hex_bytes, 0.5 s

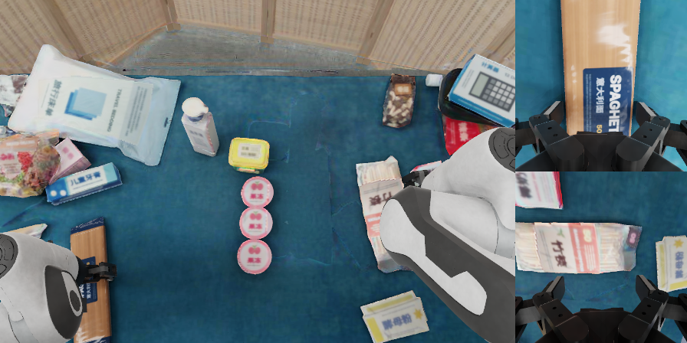R 303 730 179, -1 100 -1, 14 -1 -99, 85. L -353 861 79, 0 100 1, -98 0 -19, 83. Camera 873, 1 93 36, 100 -1 0

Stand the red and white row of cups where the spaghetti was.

8008008008008008000007F080F7F88057F781A017
